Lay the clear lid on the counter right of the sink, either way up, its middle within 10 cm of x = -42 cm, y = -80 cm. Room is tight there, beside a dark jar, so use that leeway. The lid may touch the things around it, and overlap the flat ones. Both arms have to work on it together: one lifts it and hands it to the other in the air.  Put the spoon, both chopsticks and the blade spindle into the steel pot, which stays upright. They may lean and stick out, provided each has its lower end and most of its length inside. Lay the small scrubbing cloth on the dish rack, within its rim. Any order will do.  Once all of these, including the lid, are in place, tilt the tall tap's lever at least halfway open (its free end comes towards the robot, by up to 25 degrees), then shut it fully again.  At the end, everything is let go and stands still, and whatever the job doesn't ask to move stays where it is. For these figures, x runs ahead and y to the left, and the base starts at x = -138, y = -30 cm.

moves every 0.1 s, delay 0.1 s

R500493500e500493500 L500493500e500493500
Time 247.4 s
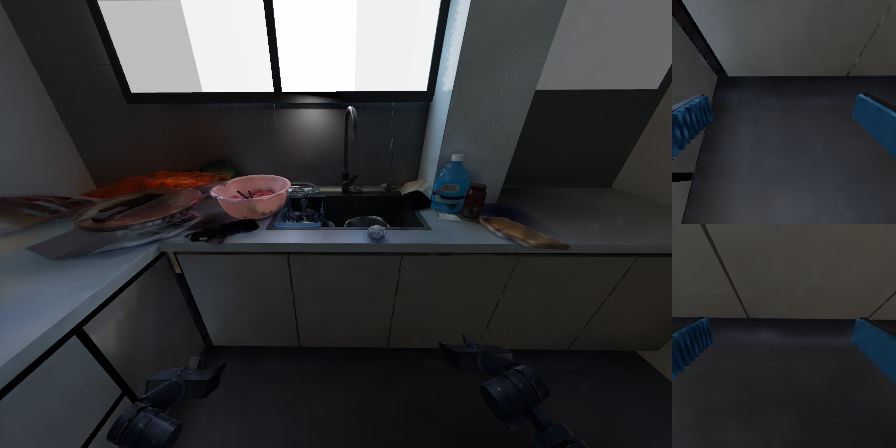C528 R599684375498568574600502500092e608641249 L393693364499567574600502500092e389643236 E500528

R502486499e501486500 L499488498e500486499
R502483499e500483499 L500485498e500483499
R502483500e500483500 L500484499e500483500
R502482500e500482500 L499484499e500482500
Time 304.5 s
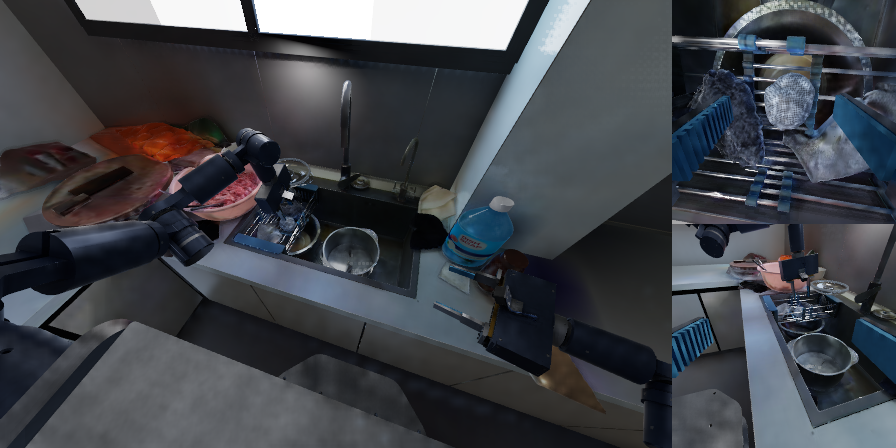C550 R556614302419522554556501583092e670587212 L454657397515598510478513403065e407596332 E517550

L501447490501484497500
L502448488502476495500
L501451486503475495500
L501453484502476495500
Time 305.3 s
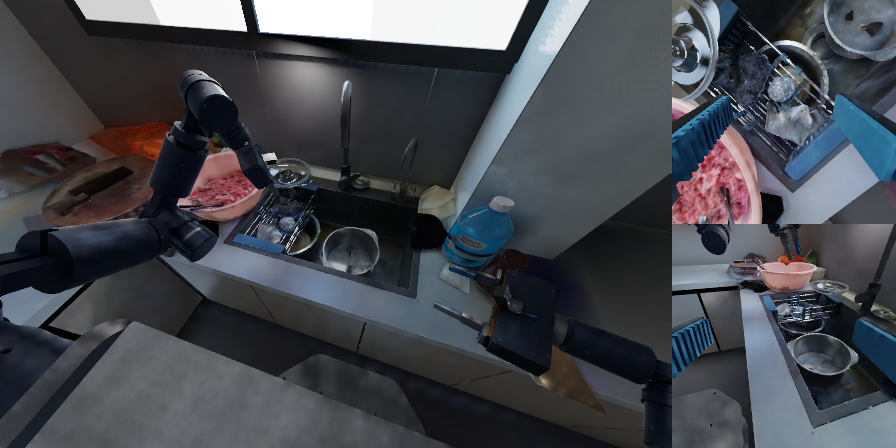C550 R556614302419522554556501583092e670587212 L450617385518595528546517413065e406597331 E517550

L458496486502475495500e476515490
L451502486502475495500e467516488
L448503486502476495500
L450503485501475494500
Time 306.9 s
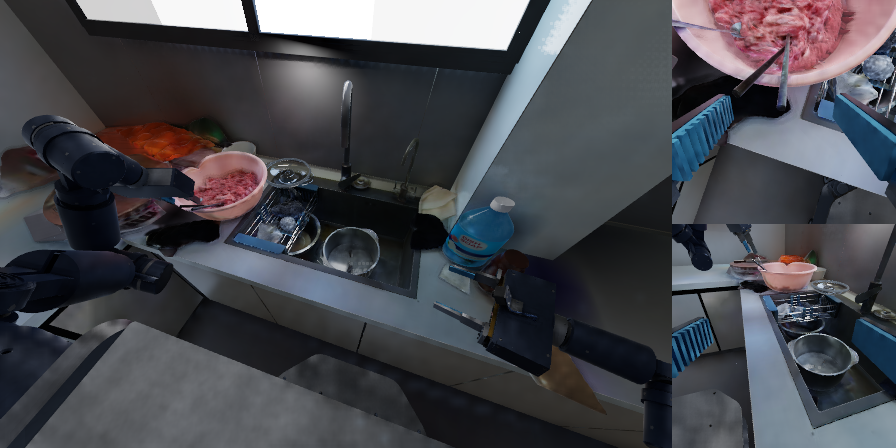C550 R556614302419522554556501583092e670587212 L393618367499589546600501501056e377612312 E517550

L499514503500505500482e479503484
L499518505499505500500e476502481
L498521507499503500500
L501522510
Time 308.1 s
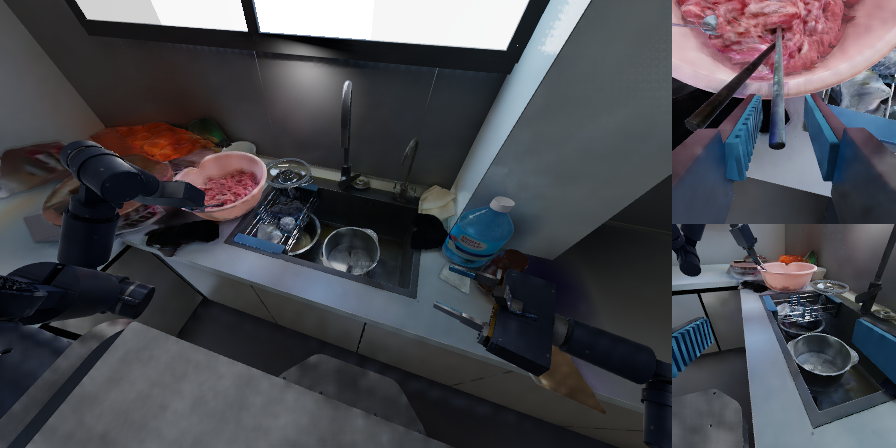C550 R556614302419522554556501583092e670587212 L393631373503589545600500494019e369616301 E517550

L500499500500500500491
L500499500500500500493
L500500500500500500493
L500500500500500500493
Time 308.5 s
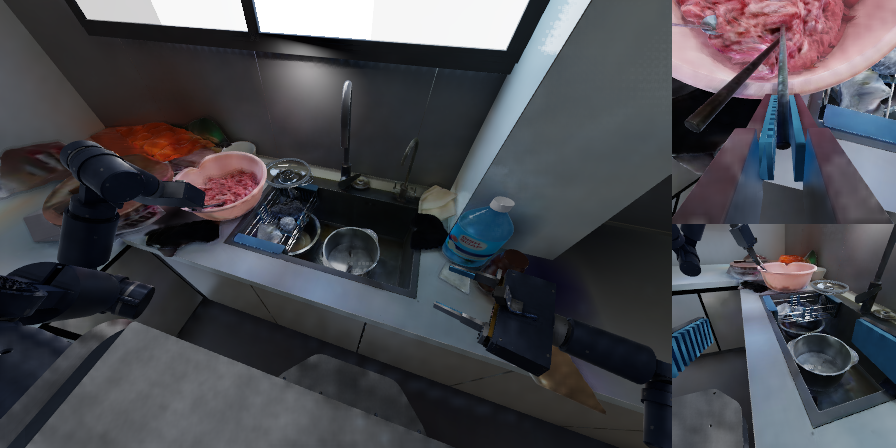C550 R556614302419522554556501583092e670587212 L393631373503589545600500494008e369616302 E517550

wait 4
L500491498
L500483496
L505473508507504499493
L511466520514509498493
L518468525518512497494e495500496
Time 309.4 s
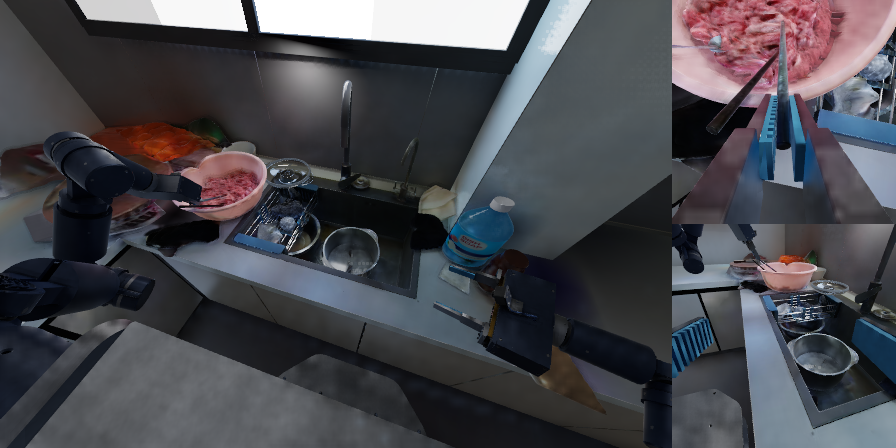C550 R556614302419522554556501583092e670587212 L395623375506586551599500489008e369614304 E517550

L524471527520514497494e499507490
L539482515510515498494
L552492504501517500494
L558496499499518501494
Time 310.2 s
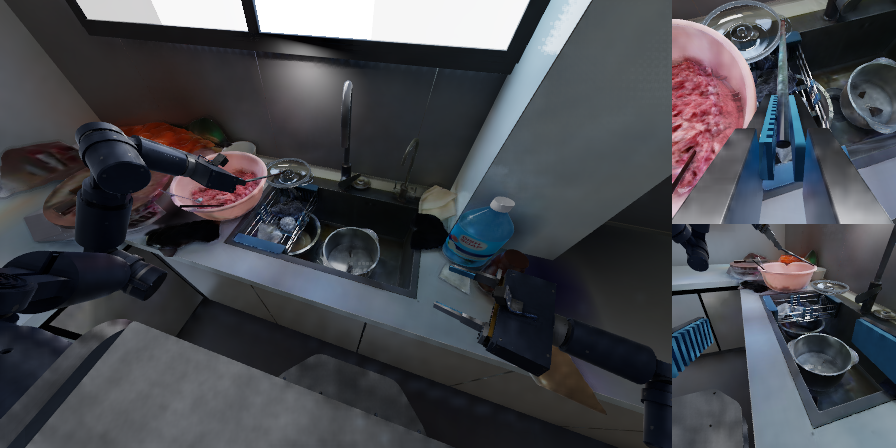C550 R556614302419522554556501583092e670587212 L432612382535575556584501445008e375611313 E517550

L558510495498518501494
L555516494498519502494
L553521493498521504494
L550527493498523506494
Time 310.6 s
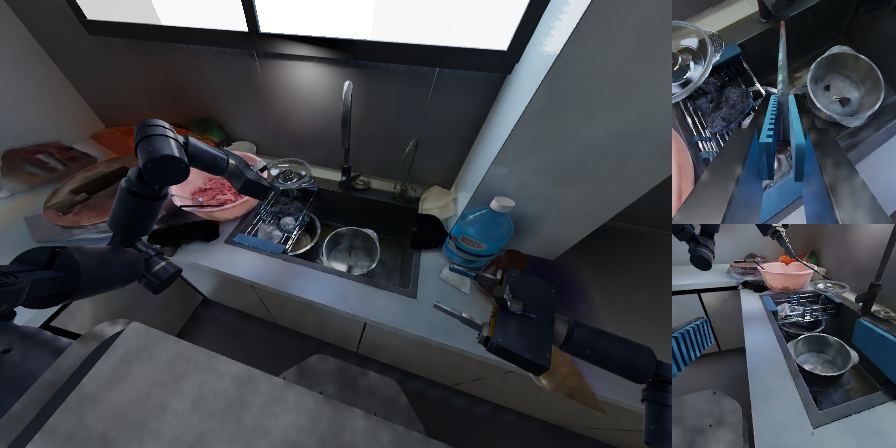C550 R556614302419522554556501583092e670587212 L460619379548578539561502421008e386609320 E517550

L549531492498524506494
L547537492497524506494
L544540492497524507494
L544541492498524507494
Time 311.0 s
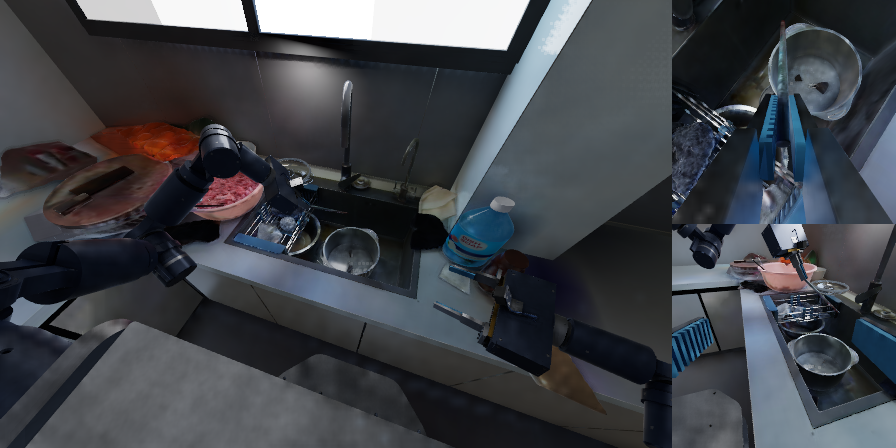C550 R556614302419522554556501583092e670587212 L481635376550585517527503404008e397606325 E517550

L544542492498524507494
L535533493498519505494
L528523495498514504494
L515512497499507502494
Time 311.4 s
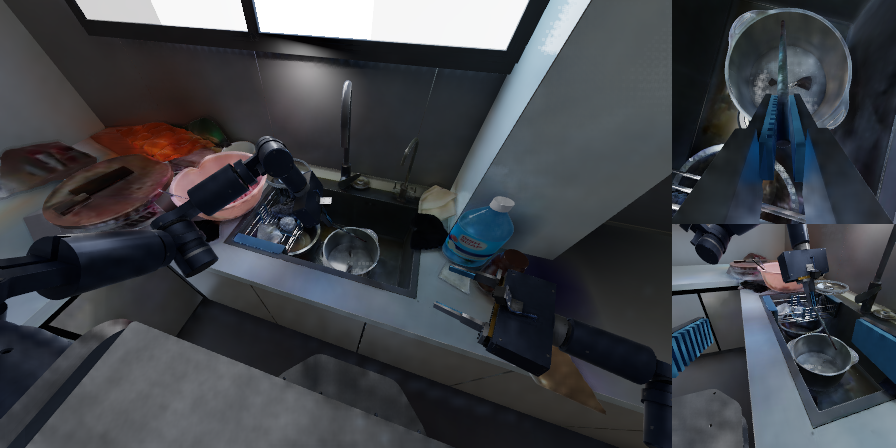C550 R556614302419522554556501583092e670587212 L497651373544590499494501400008e412600329 E517550

L505500499
hold
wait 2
L499513500
L499526500
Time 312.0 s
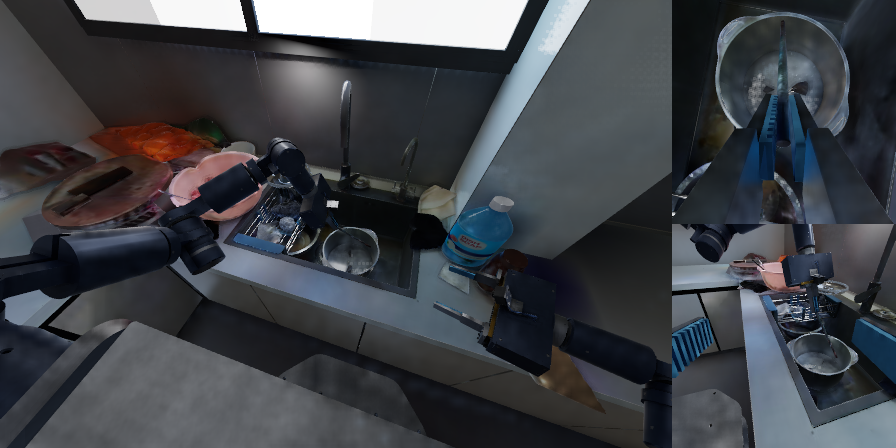C550 R556614302419522554556501583092e670587212 L500654372544590496490501401008e417599330 E517550

L500540498
L500549498
L500550498
L501548498
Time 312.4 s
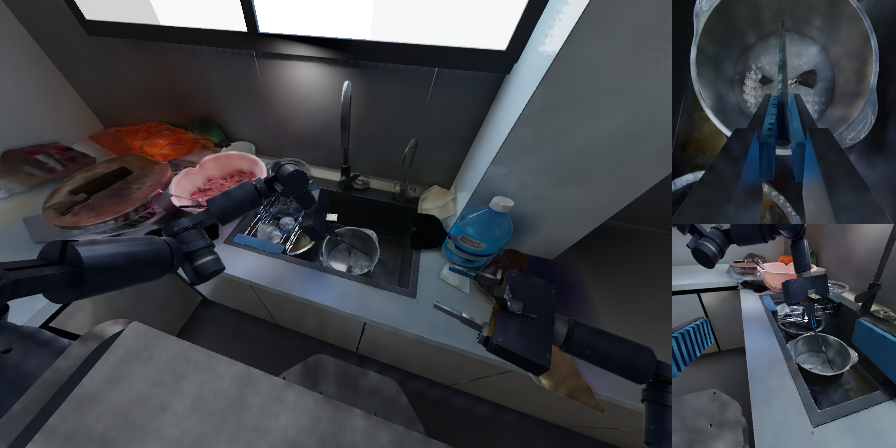C550 R556614302419522554556501583092e670587212 L499671373544590497490501400008e417605326 E517550

L501537499
L500528499
L500519500
L501511500
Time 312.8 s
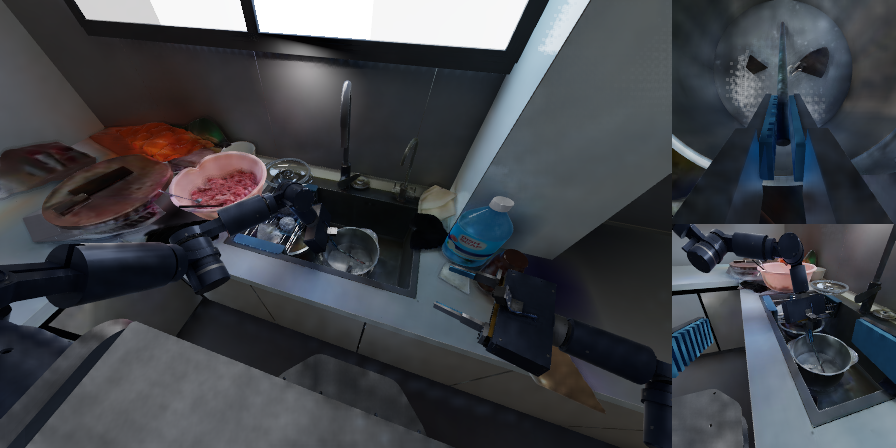C550 R556614302419522554556501583092e670587212 L499687372543590496490501401008e420608324 E517550

L501505500
hold
hold
hold
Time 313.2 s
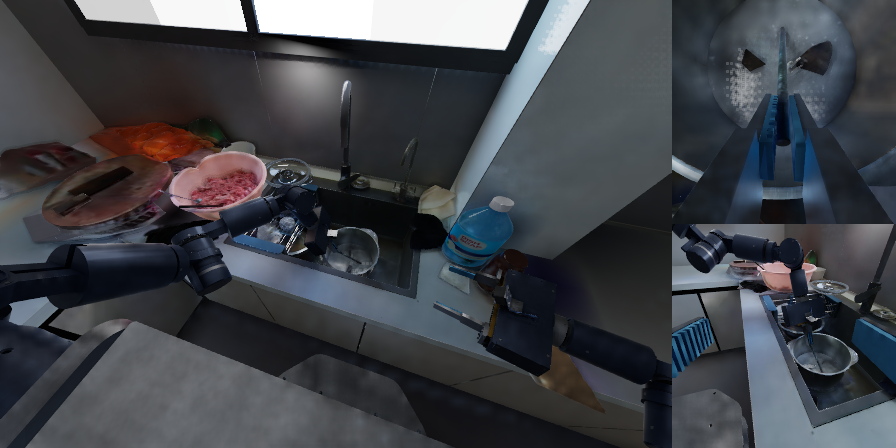C550 R556614302419522554556501583092e670587212 L499689372543590496490501400008e421608323 E517550

L500500500500500500528
L500500500500500500528
L500500499500500500516
hold
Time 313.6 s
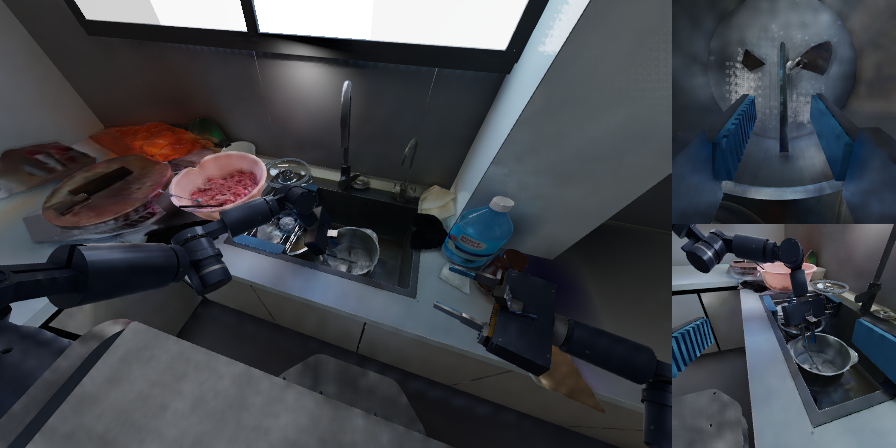C550 R556614302419522554556501583092e670587212 L500689372543590496490501401035e421608323 E517550

hold
hold
L498485501500496500500
L496470501500493499500
L492456500501491499500
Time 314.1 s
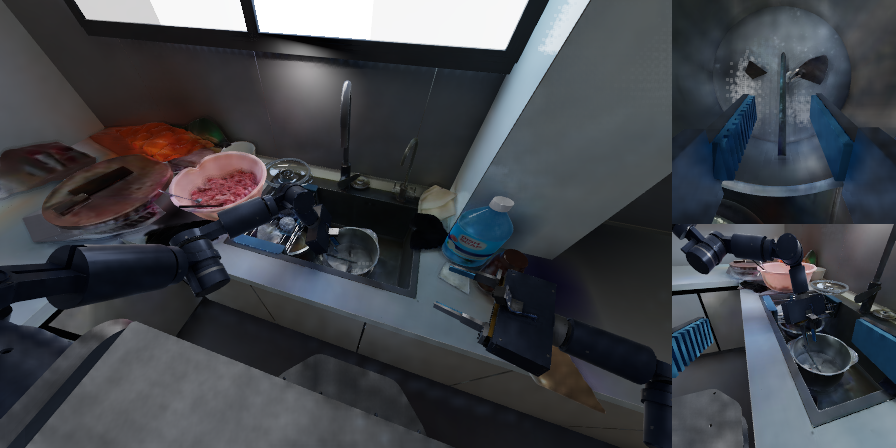C550 R556614302419522554556501583092e670587212 L501684372545589498494501400035e419609323 E517550

L491445500501489499500
L484446501502488499500
L479448500502488499500
L470453500501488499500
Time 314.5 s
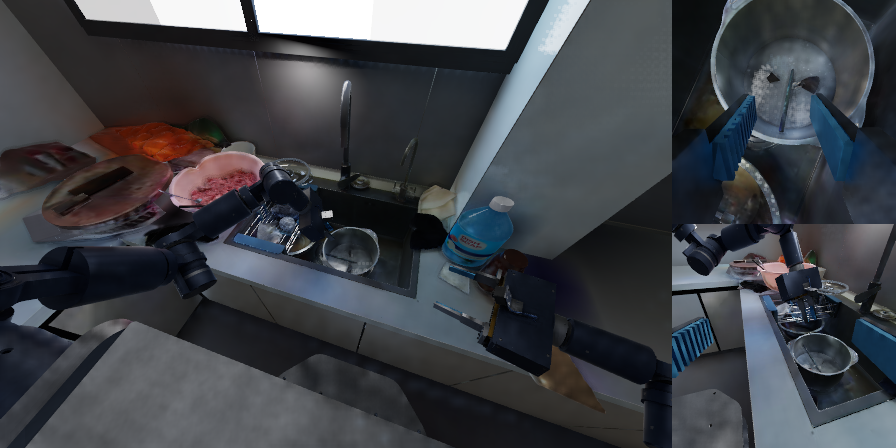C550 R556614302419522554556501583092e670587212 L495660372546588508513502401035e409611322 E517550

L464457500501487498500
L457460500501487498500
L453462500501488499500
L451463500501488499500
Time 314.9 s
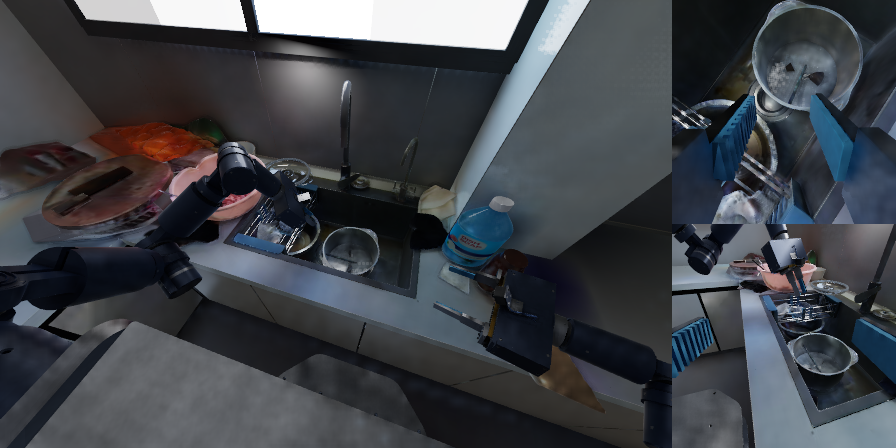C550 R556614302419522554556501583092e670587212 L479641372546587519533503405035e398611321 E517550

L451464499501487499500
L451467499502487499500
L450470499502488499500
L448476498501487499500
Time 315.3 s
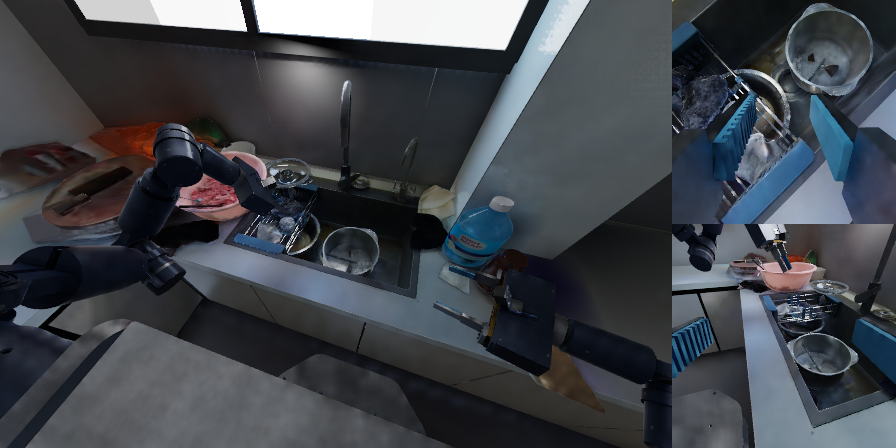C550 R556614302419522554556501583092e670587212 L457625372544585529551503414035e386609319 E517550

L447479498501487498500
L445485498501487498500
L443489497501487499500
L442494496501487499500
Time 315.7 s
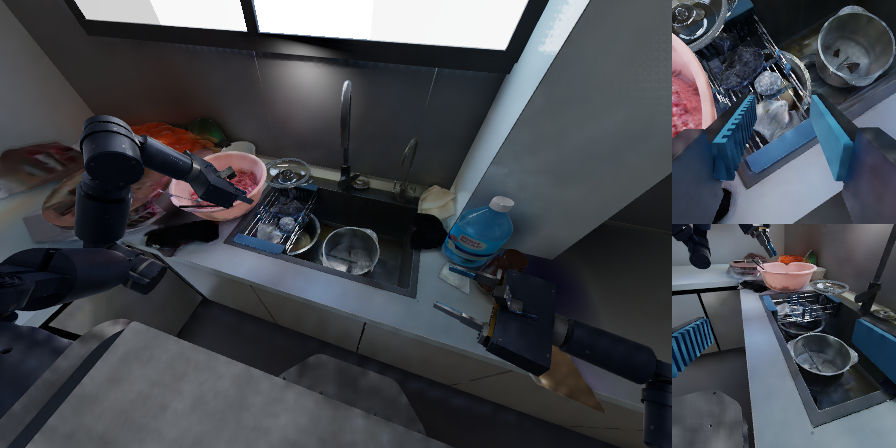C550 R556614302419522554556501583092e670587212 L433617371539583539567503426035e374609313 E517550

L441498496500487499500
L440502496500487498500
L439504496501487498500
L439505495501487499500
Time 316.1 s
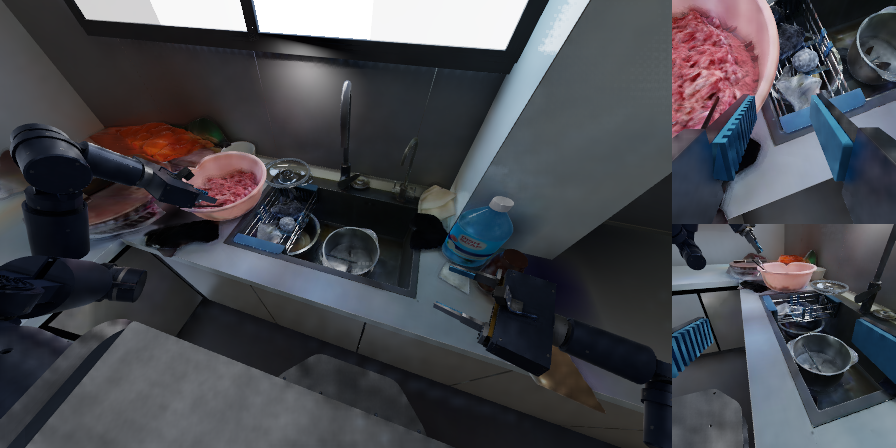C550 R556614302419522554556501583092e670587212 L407616369533582547581502441035e365611302 E517550

L439504495501487499500
L451504496500489498500
L464503497500492498500
L482501498500496500500
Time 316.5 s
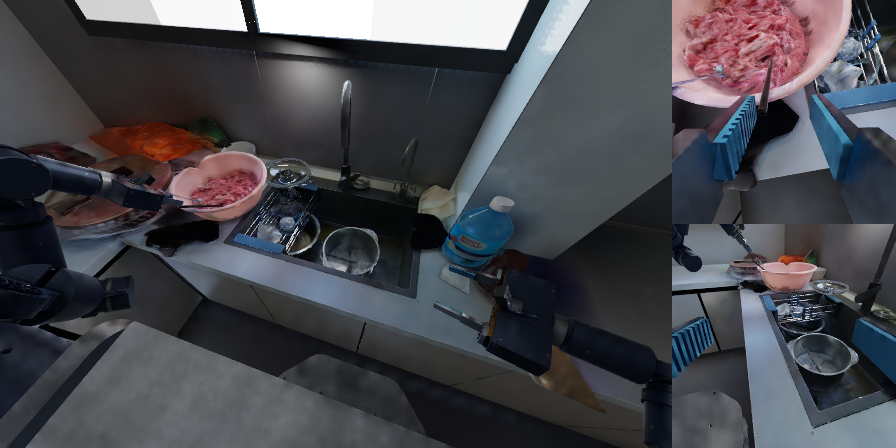C550 R556614302419522554556501583092e670587212 L383618367526581553590501456035e362615293 E517550

L496500499
hold
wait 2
L501507504
L502514507500501500500
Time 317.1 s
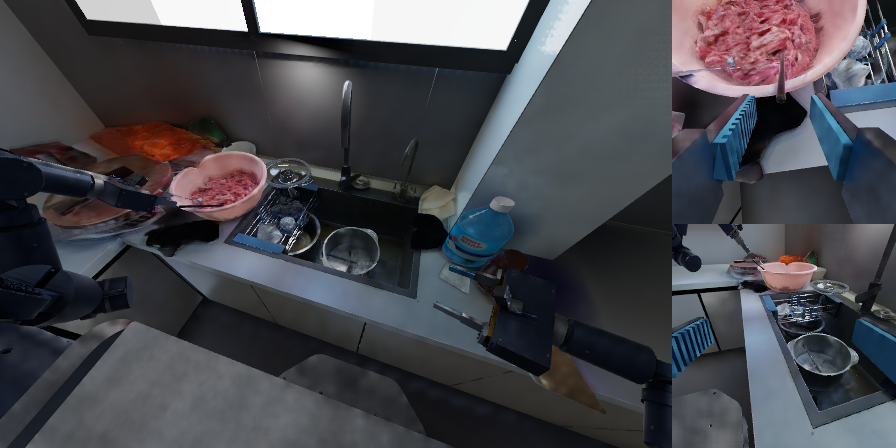C550 R556614302419522554556501583092e670587212 L380619367524581554591501458035e362615291 E517550

L503517510
L505519511500501499500
L505518511
L505517510
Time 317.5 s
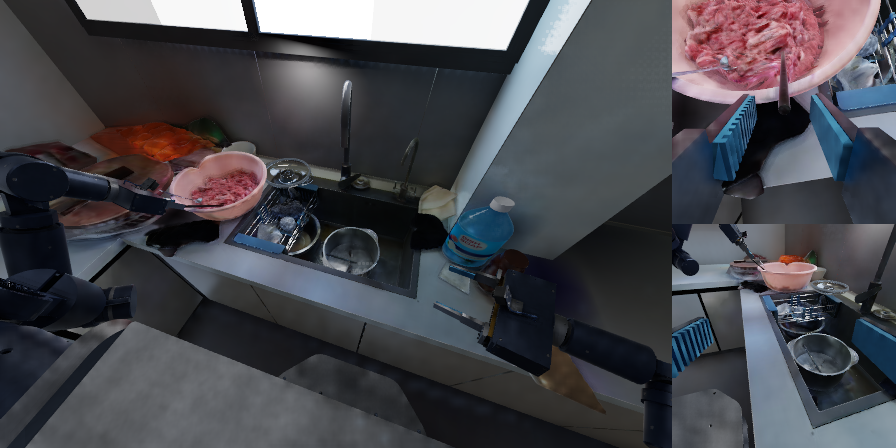C550 R556614302419522554556501583092e670587212 L382626372525581553590501457035e363618289 E517550

L504513508
L503510506
L502505503
hold
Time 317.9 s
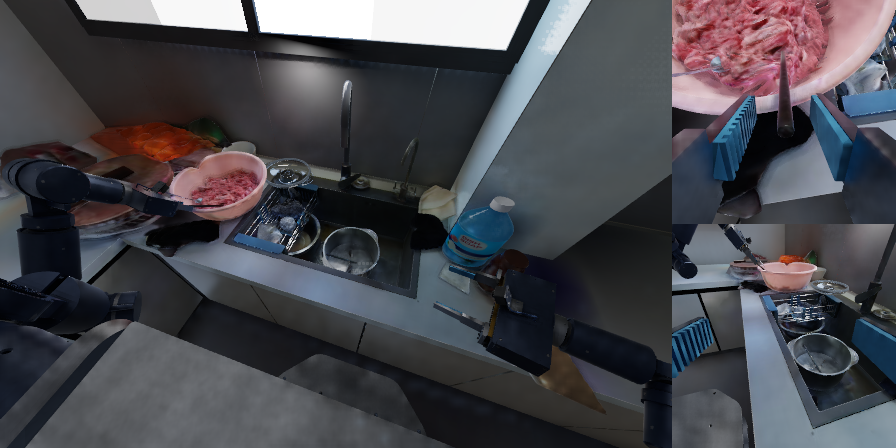C550 R556614302419522554556501583092e670587212 L383631375525581553590500457035e365620288 E517550

hold
hold
L500500501500500500465
L500500500500500500465
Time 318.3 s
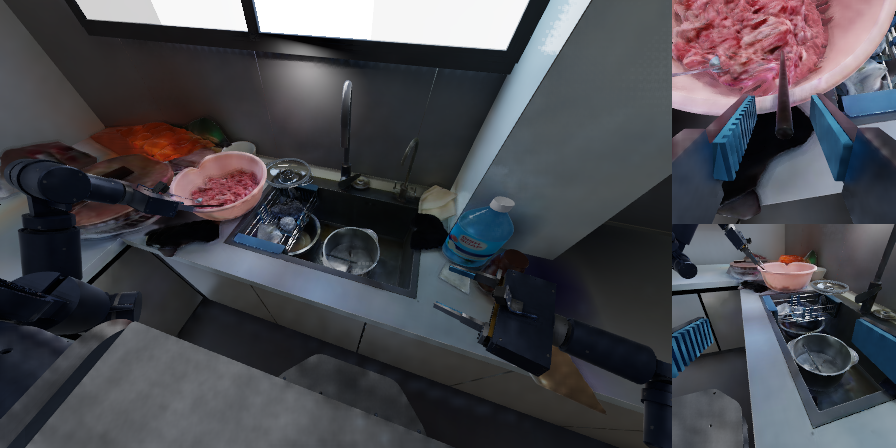C550 R556614302419522554556501583092e670587212 L383631375525581553590500457025e365620288 E517550

L500500500501500500485
L500500500500500500493
L500500500500500500494
L500499500500500500494
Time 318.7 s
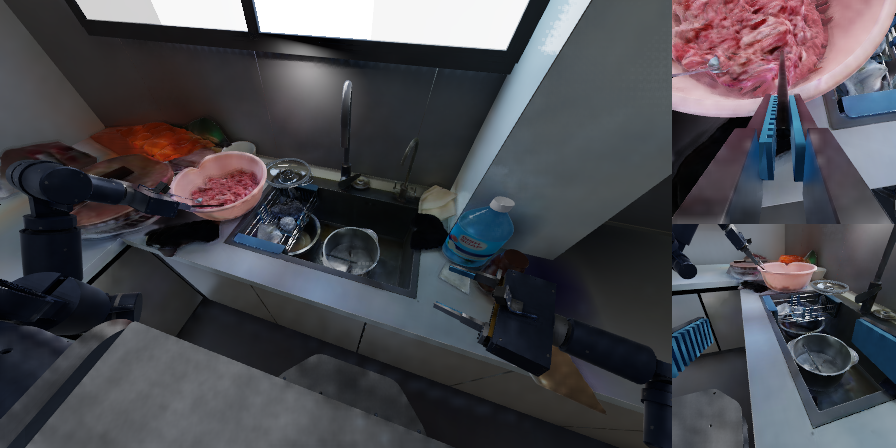C550 R556614302419522554556501583092e670587212 L384631375525581553590500457008e365620288 E517550

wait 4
L499492498
L498483497
L504468508504504499494
L511457520507507497494
L520456525509509495494
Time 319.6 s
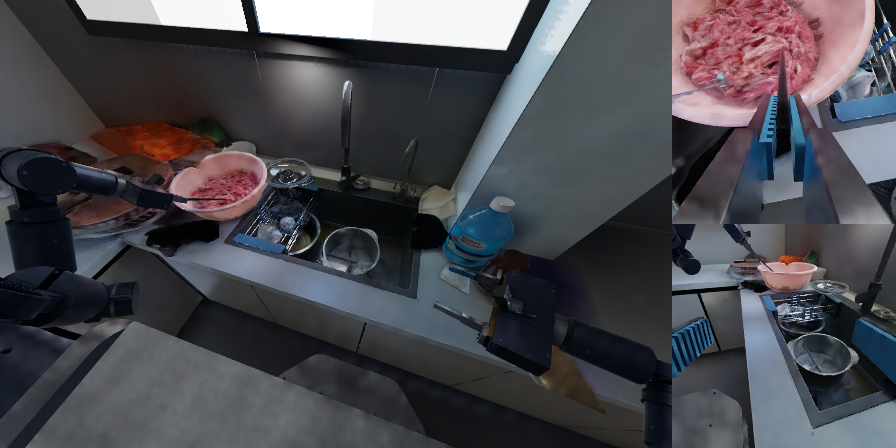C550 R556614302419522554556501583092e670587212 L385622377529579555588500453008e364616293 E517550

L527459526510511494494
L541474515505511497494
L553487504501512500494
L559495498500512501494
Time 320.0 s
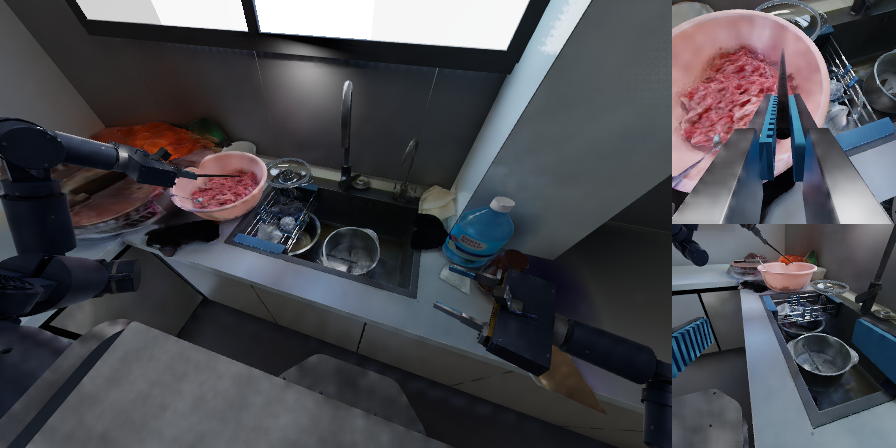C550 R556614302419522554556501583092e670587212 L399608385542572556580501440008e364610303 E517550

L562498495500512501494
L562499494500512501494
L562499494499512501494
L562502494499512501494
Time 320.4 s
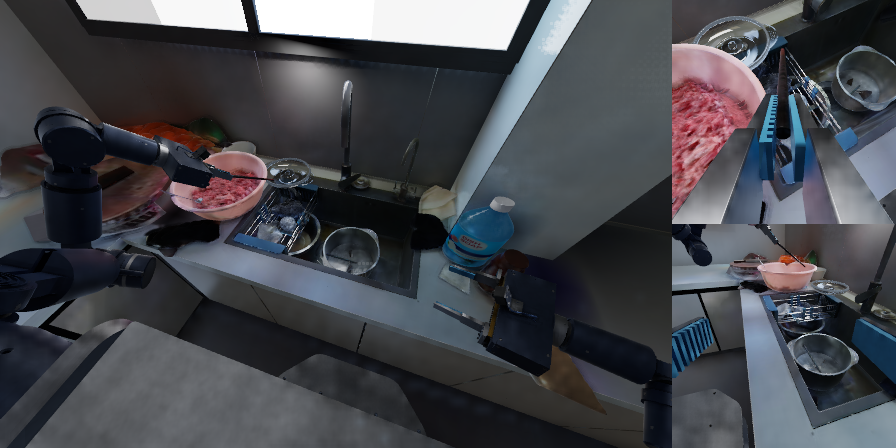C550 R556614302419522554556501583092e670587212 L427608382550573547567501426008e371608311 E517550

L560505494500512501494
L557511493500512501494
L556516493499512501494
L553521493499514501494
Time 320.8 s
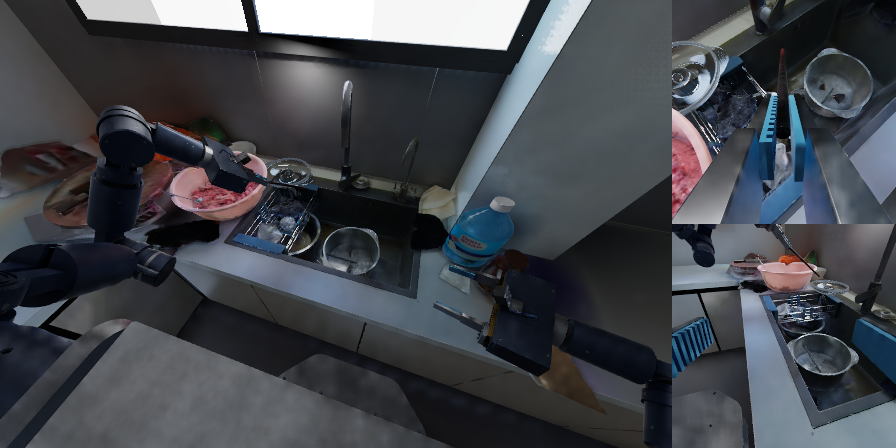C550 R556614302419522554556501583092e670587212 L452612380556574536552501415008e381607318 E517550

L551526493499517502494
L548533492499517502494
L546536492500517502494
L544541492499517502494
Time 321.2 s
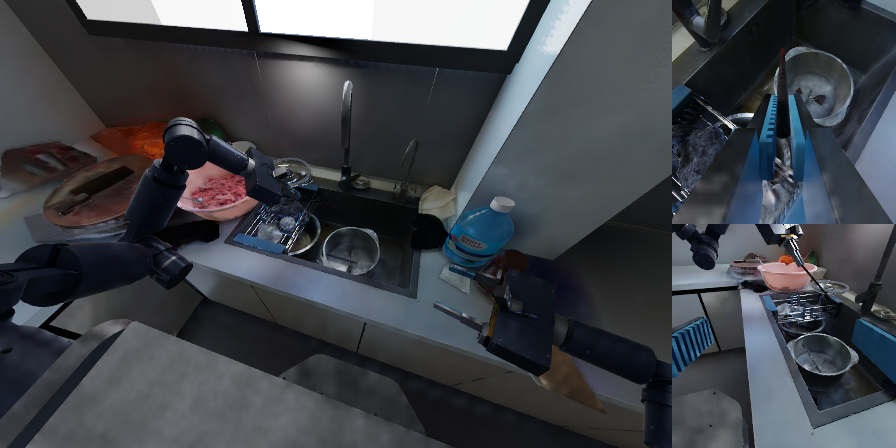C550 R556614302419522554556501583092e670587212 L474624377561577520529502404008e392609321 E517550

L543545491499517502494
L542545491499517502494
L542545492499516502494
L534535494499513502494
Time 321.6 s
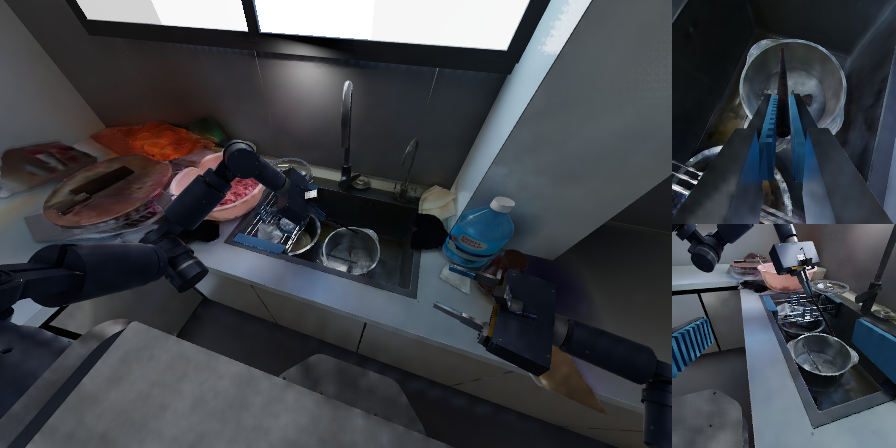C550 R556614302419522554556501583092e670587212 L493645374561579503502502400008e403609323 E517550

L526525495499510501494
L514512497500505500494
L504502499
hold
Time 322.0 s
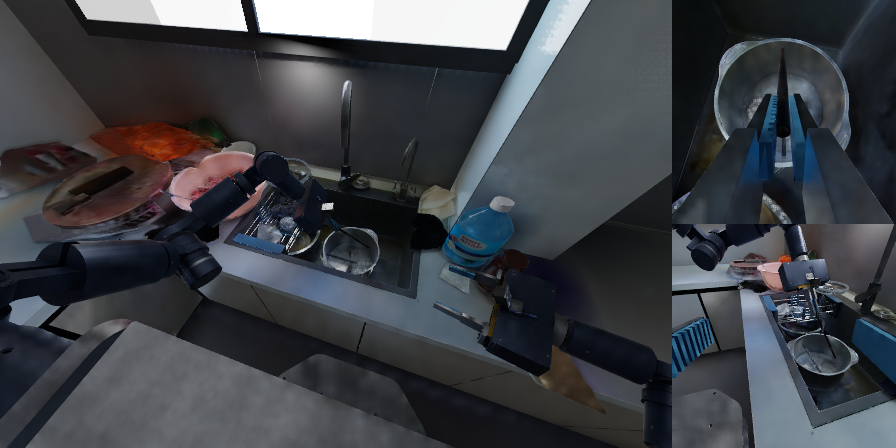C550 R556614302419522554556501583092e670587212 L502654372560580495490501401008e412608324 E517550

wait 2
L501512500
L501525500
L500539499
L500549498
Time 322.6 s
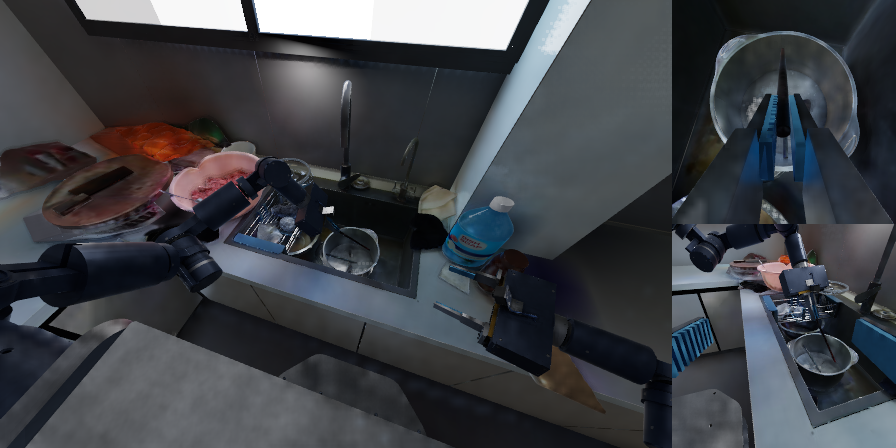C550 R556614302419522554556501583092e670587212 L502662372560580495490501401008e412609323 E517550

L501549498
L501547499
L501537499
L501527499
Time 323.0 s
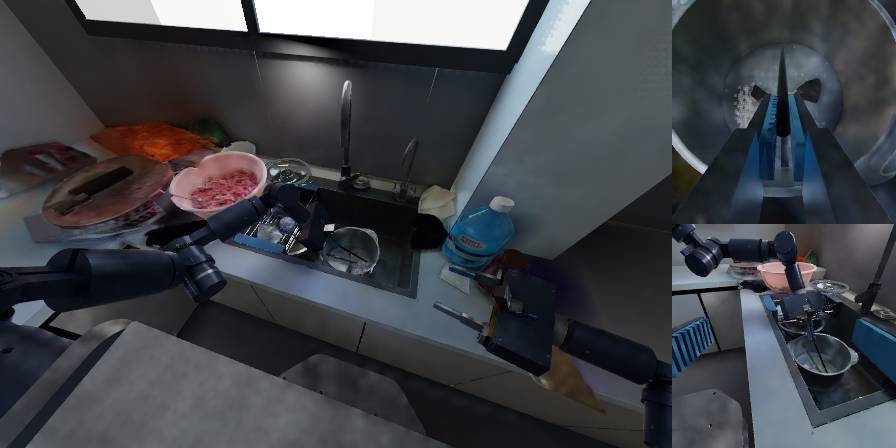C550 R556614302419522554556501583092e670587212 L502683372559580495489501401008e415613320 E517550

L500518500
L500511499
L501505500
hold
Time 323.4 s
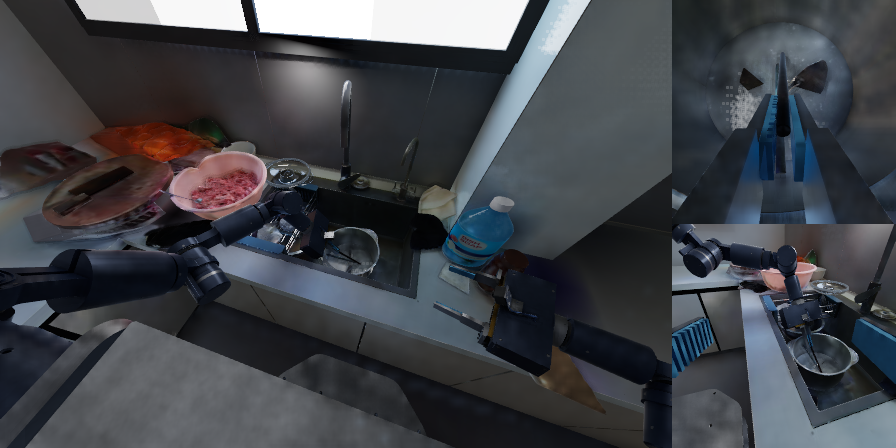C550 R556614302419522554556501583092e670587212 L502690371559580495490501401008e418613319 E517550

hold
hold
hold
L500500500500500500528
L500500500500500500528
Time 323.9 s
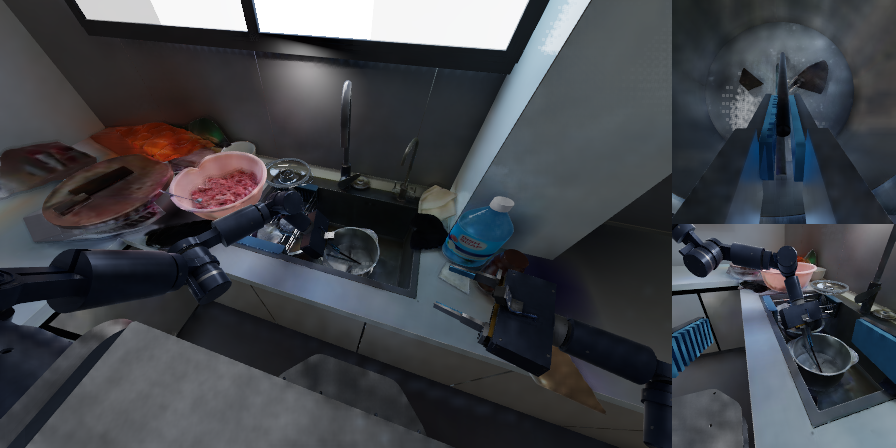C550 R556614302419522554556501583092e670587212 L502690371559580495490501401013e418613319 E517550

L500500500500500500516
hold
hold
hold
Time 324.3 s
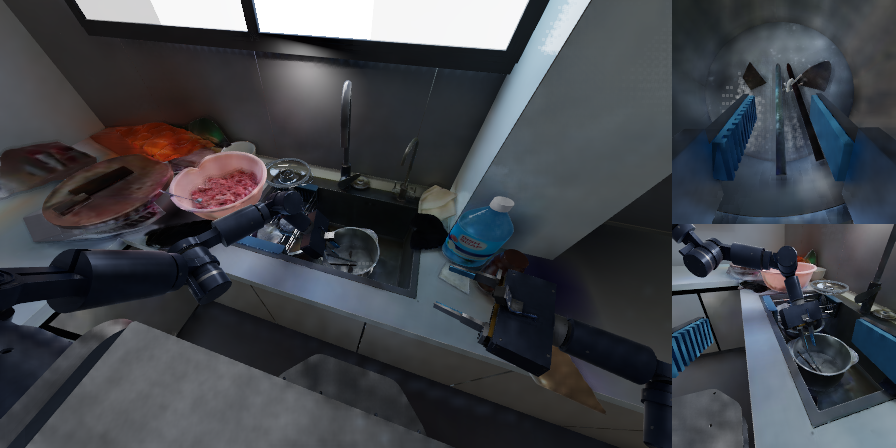C550 R556614302419522554556501583092e670587212 L502690371559580495490501401035e418613319 E517550

L498485500500498501500
L496470500500496501500
L492456499500495502500
L490444499499494503500
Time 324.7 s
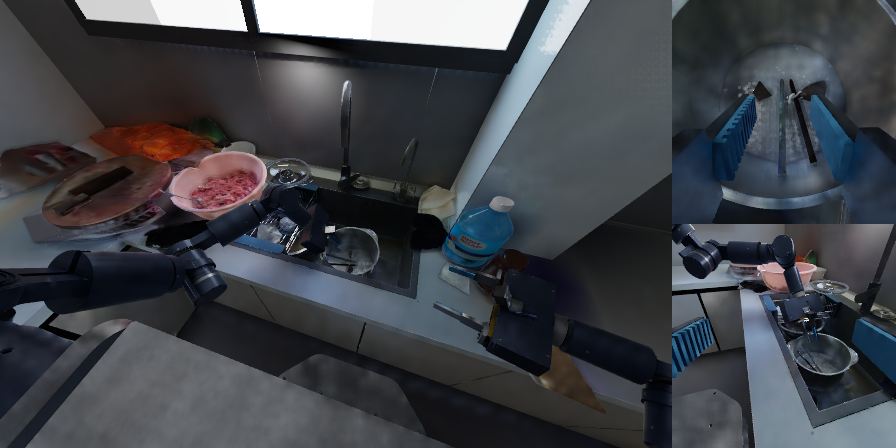C550 R556614302419522554556501583092e670587212 L502680371560580497495500400035e414614318 E517550

L484444501500494503500
L478447501500493503500
L468452501499493503500
L461457501499494503500
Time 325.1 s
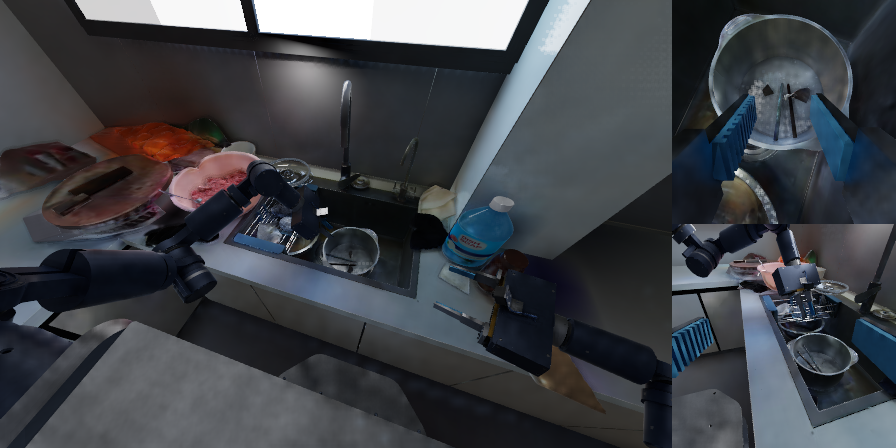C550 R556614302419522554556501583092e670587212 L494656371556583502505499400035e407613320 E517550

L455460500500493503500
L451461500500493503500
L450463501499493503500
L450462501499493503500
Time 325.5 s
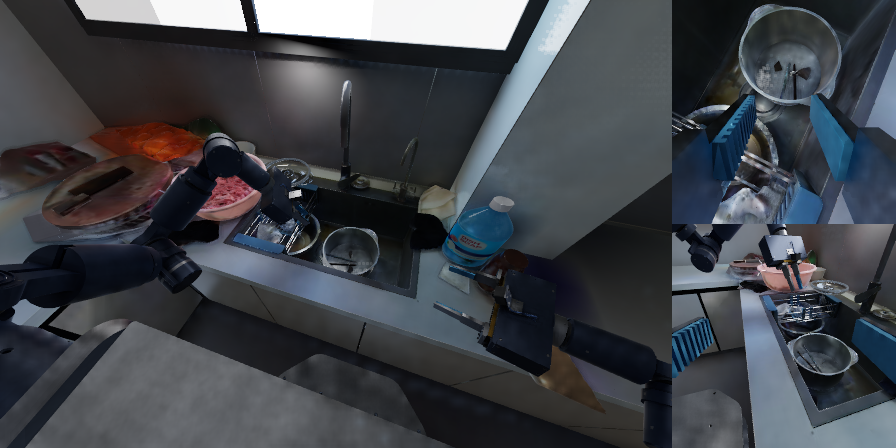C550 R556614302419522554556501583092e670587212 L474638371552585507516498401035e396609322 E517550

L450465502500493503500
L449469503500493503500
L447474504499493503500
L446477505499493503500
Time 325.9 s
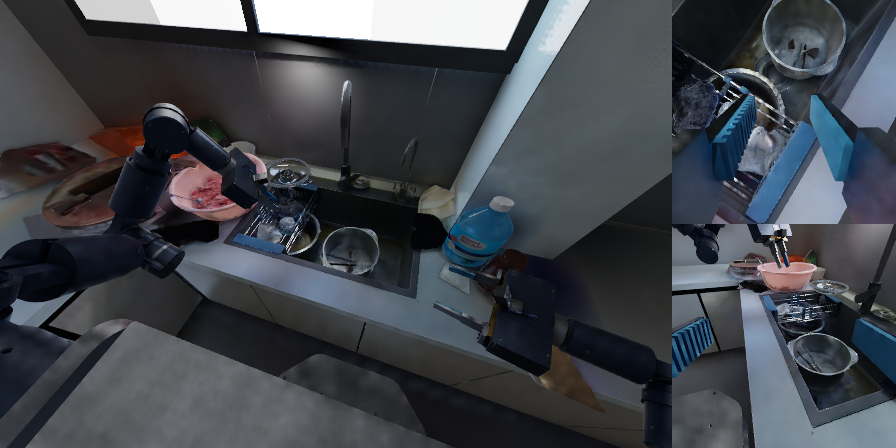C550 R556614302419522554556501583092e670587212 L452624372547587511527498404035e384603323 E517550

L444482507499493503500
L443487508499493503500
L441492509499492502500
L440496511499492502500
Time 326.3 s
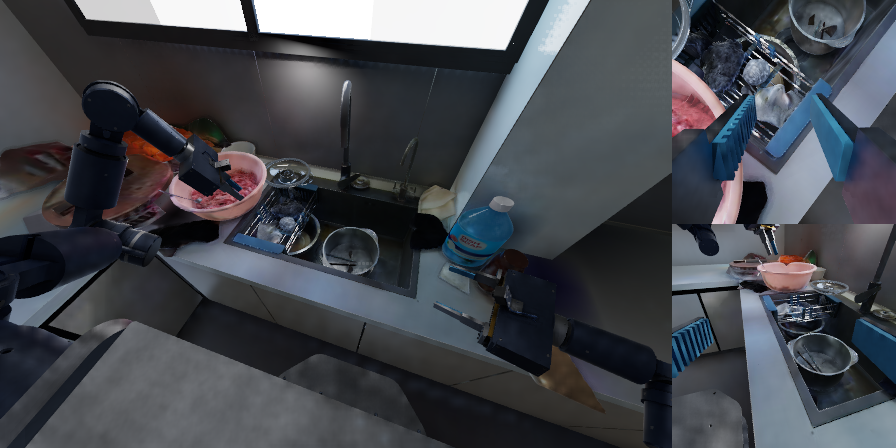C550 R556614302419522554556501583092e670587212 L427616375542589515538498407035e372596322 E517550

L439499512499493503500
L439501512499493503500
L439502512499492503500
L438502512499492503500
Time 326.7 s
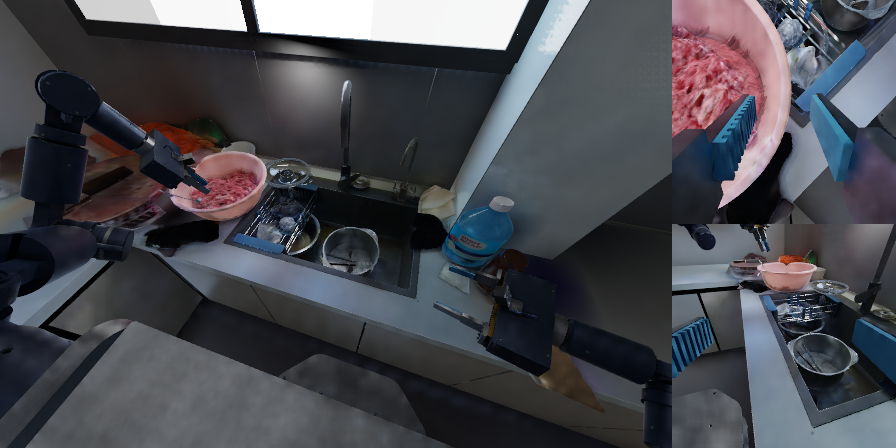C550 R556614302419522554556501583092e670587212 L400616380537591518547498412035e362591317 E517550

L438502512499492503500
L438501513499492503500
L438501513499492503500
L439501512499492503500
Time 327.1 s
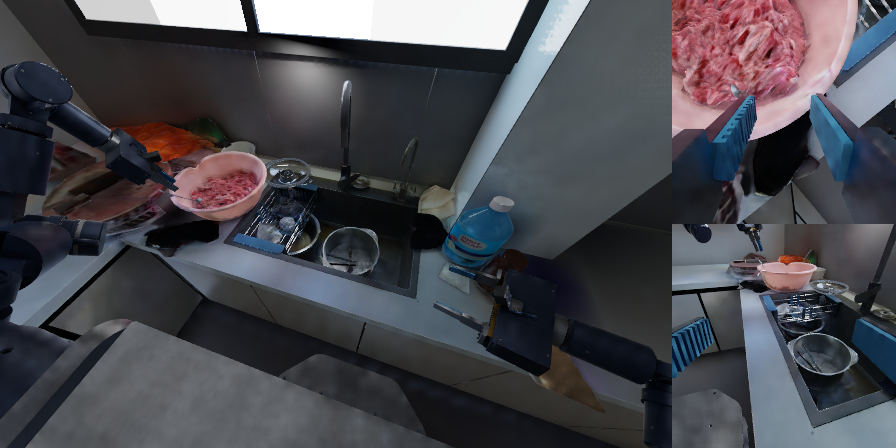C550 R556614302419522554556501583092e670587212 L373618385530593520557499418035e354584314 E517550

L451500510500494502500
L463500508500495501500
L481500504500497501500
L496499501
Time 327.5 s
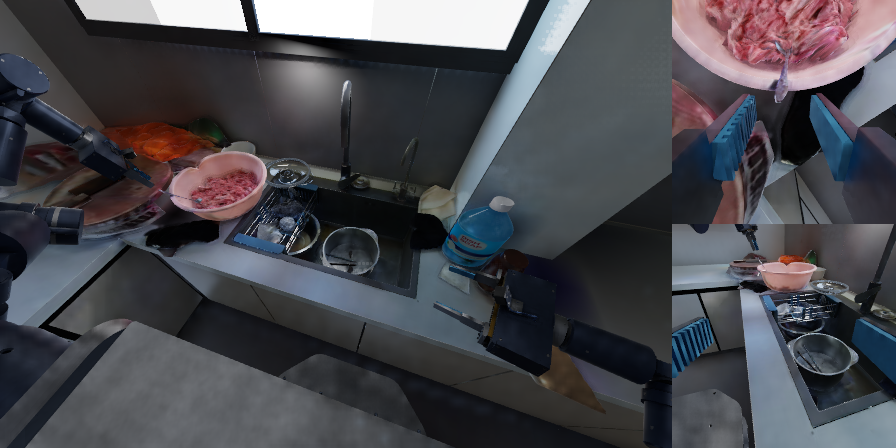C550 R556614302419522554556501583092e670587212 L354618389526594522564500423035e350576314 E517550

hold
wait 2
L502507502500505499500
L504514503500510499500
L506517504500508500500
